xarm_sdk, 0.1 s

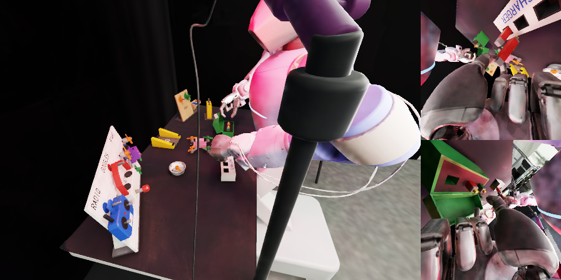R 274 -163 116, -4 67 -74, -100 -1 4, 30, tips -52 -69 199, -48 -107 199, -28 -75 101, -8 -76 93, 11 -84 84. L 277 165 123, 0 -67 -74, 100 7 -6, 15, tips -44 83 192, -44 106 191, -28 79 96, -7 80 91, 13 87 82. Camera 236 816 597, 12 -82 -55, -99 -15 0
right.set_servo_cartesian([274.5, -162.8, 116.1, 176.7, 42.1, -91.9])
right.set_gripper_position(273)
right.move_thumb(-52.1, -68.8, 199.2)
right.move_index(-47.9, -106.8, 199.1)
right.move_middle(-28.2, -74.5, 100.8)
right.move_ring(-8.4, -76.0, 92.8)
right.move_little(11.3, -83.9, 83.7)
left.set_servo_cartesian([277.4, 164.6, 122.9, -175.3, 41.8, 97.3])
left.set_gripper_position(129)
left.move_thumb(-44.4, 83.5, 192.0)
left.move_index(-43.9, 106.3, 191.4)
left.move_middle(-27.7, 78.8, 96.3)
left.move_ring(-6.8, 80.2, 90.7)
left.move_little(12.5, 86.6, 82.2)

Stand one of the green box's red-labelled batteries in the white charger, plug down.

right.set_servo_cartesian([273.6, -163.9, 112.2, 178.1, 41.8, -90.9])
right.set_gripper_position(290)
right.move_thumb(-51.8, -69.3, 199.1)
right.move_index(-47.6, -106.2, 198.9)
right.move_middle(-28.1, -74.5, 100.9)
left.set_servo_cartesian([272.9, 166.9, 120.9, -174.3, 41.5, 97.9])
left.set_gripper_position(53)
left.move_thumb(-44.5, 83.3, 192.1)
left.move_index(-43.9, 106.4, 191.4)
